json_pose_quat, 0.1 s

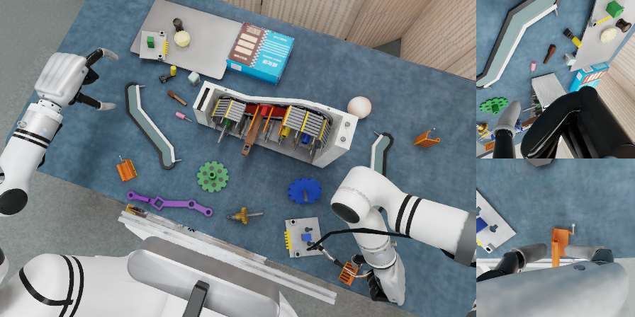R 147 -318 47, -11 27 -96, -23 -94 -24, 21, tips 3 99 119, -8 120 145, -14 81 85, -30 80 74, -46 82 66. L 346 371 188, 45 -56 -69, 88 16 45, 95, tips 12 70 143, 24 157 146, 22 86 74, 40 82 70, 57 84 62. Camera 138 -5 751, 24 8 -97, 33 -94 1
{"right": {"position": [0.147, -0.318, 0.047], "rotation": [0.132, -0.983, 0.106, 0.072], "gripper": 0.021, "thumb": [0.003, 0.099, 0.119], "index": [-0.008, 0.120, 0.145], "middle": [-0.014, 0.081, 0.085], "ring": [-0.030, 0.080, 0.074], "little": [-0.046, 0.082, 0.066]}, "left": {"position": [0.346, 0.371, 0.188], "rotation": [0.390, 0.648, 0.653, -0.044], "gripper": 0.095, "thumb": [0.012, 0.070, 0.143], "index": [0.024, 0.157, 0.146], "middle": [0.022, 0.086, 0.074], "ring": [0.040, 0.082, 0.070], "little": [0.057, 0.084, 0.062]}}

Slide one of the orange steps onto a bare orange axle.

{"right": {"position": [0.146, -0.316, 0.041], "rotation": [0.132, -0.983, 0.106, 0.071], "gripper": 0.027, "thumb": [0.003, 0.100, 0.119]}}
